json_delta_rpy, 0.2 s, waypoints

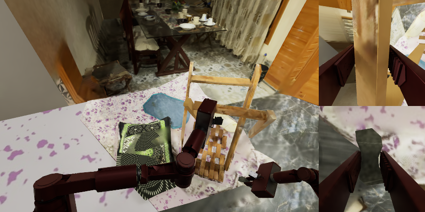R 550 -461 52, 24 26 -94, 78 -62 3, 24. L 698 -211 472, 85 -50 -16, -19 0 -98, 39. Base. Camera 257 2 922, 71 1 -70, 0 -100 -2

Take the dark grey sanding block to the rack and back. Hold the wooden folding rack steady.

{"right": {"position": {"x": -0.2, "y": -3.8, "z": -5.4}, "rotation": {"roll": 0.0, "pitch": 0.9, "yaw": 1.4}, "grip": 0.00}, "left": {"position": {"x": 0.0, "y": 0.2, "z": 0.0}, "grip": 0.31}, "base": {"forward": -0.3, "left": 0.0, "turn_left": 0.0}}
